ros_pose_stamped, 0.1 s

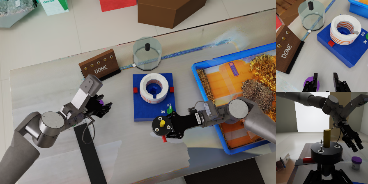R 315 -99 165, 7 100 1, 100 -7 -1, 20. L 474 47 137, 34 -64 -69, -88 -48 0, 35. Camera 160 26 985, 34 -11 -93, -31 -95 0
right_pose: {position: {x: 0.3147, y: -0.0988, z: 0.1653}, orientation: {x: -0.516, y: -0.480, z: -0.517, w: 0.487}}
right_gripper: {position: 0.0199}
left_pose: {position: {x: 0.4742, y: 0.0469, z: 0.1366}, orientation: {x: 0.791, y: -0.470, z: 0.336, w: 0.202}}
left_gripper: {position: 0.0349}

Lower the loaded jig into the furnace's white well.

right_pose: {position: {x: 0.3256, y: -0.0994, z: 0.1650}, orientation: {x: -0.529, y: -0.467, z: -0.533, w: 0.468}}
right_gripper: {position: 0.0000}
left_pose: {position: {x: 0.4588, y: 0.0318, z: 0.1574}, orientation: {x: 0.762, y: -0.512, z: 0.329, w: 0.223}}
left_gripper: {position: 0.0337}
